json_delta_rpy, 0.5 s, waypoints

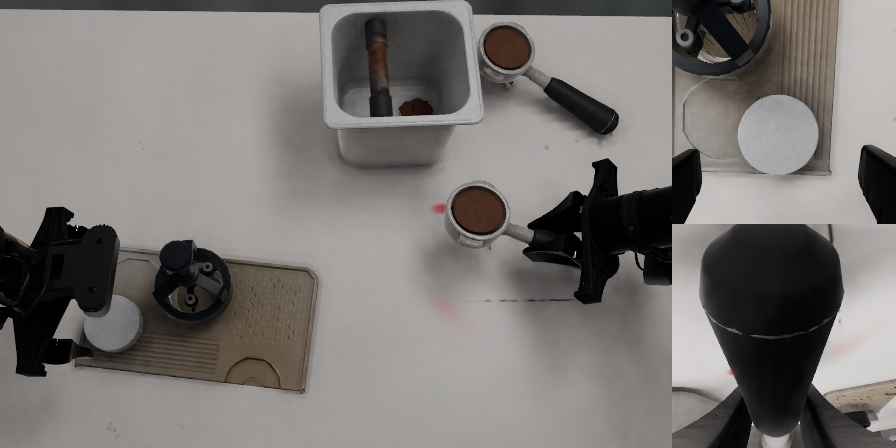R 379 -243 70, 10 66 -75, -95 29 14, 25. L 313 245 94, -2 -26 -97, -100 8 0, 86. Camera 100 -9 899, 35 -1 -94, -3 -100 0

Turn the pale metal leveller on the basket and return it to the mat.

{"right": {"position": {"x": 63.6, "y": -57.6, "z": 16.4}, "rotation": {"roll": 3.9, "pitch": -5.9, "yaw": -8.9}, "grip": 0.00}, "left": {"position": {"x": -0.2, "y": 0.0, "z": 0.0}}}
